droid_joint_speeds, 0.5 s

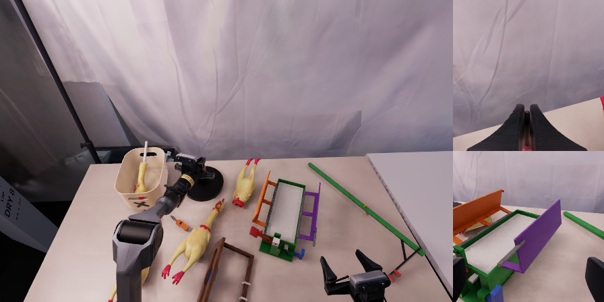R joints 3 1 0 13 18 -15, 179 -270 198, 97 12 -21, 13 -99 3, 100. L joints -12 129 -79 26 -33 -24, 594 144 173, 91 -38 -19, -38 -92 4, 5. Camera -63 51 894, 70 -1 -71, -3 -100 -2

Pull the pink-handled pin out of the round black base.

[0.00, 0.00, 0.00, 0.00, 0.00, 0.00, 0.00, -0.26, -0.28, 0.04, -0.02, 0.57, -0.32, 1.00]
